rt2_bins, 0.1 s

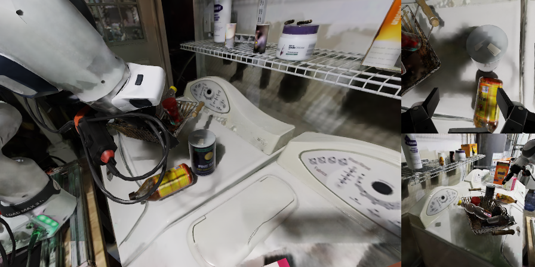R 390 -196 178, 46 22 -86, 8 -98 -21, 86. Camera 277 -535 440, 43 67 -61, 82 -57 -4

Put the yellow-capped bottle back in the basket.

0 121 124 124 127 133 127 7
